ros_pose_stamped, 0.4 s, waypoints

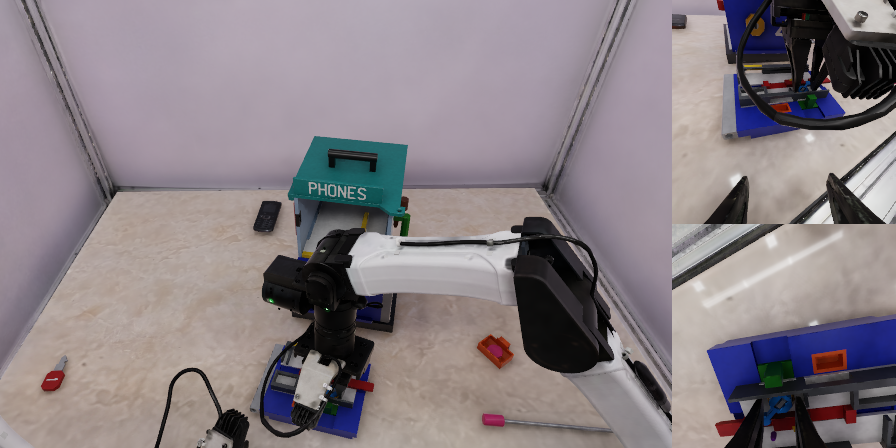R 171 14 43, -15 3 -99, 42 91 -4, 23. L 66 114 46, 76 -52 -39, -50 -85 15, 60. Camera -174 19 664, 76 -2 -65, -2 -100 0
right_pose: {position: {x: 0.1713, y: 0.0140, z: 0.0431}, orientation: {x: -0.214, y: -0.974, z: 0.003, w: 0.078}}
right_gripper: {position: 0.0229}
left_pose: {position: {x: 0.0660, y: 0.1144, z: 0.0465}, orientation: {x: 0.814, y: -0.179, z: 0.513, w: 0.205}}
left_gripper: {position: 0.0596}

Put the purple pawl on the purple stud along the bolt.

right_pose: {position: {x: 0.1558, y: 0.0022, z: 0.0906}, orientation: {x: -0.285, y: -0.955, z: 0.004, w: 0.080}}
right_gripper: {position: 0.0227}
left_pose: {position: {x: 0.0660, y: 0.1144, z: 0.0465}, orientation: {x: 0.814, y: -0.178, z: 0.514, w: 0.204}}
left_gripper: {position: 0.0600}
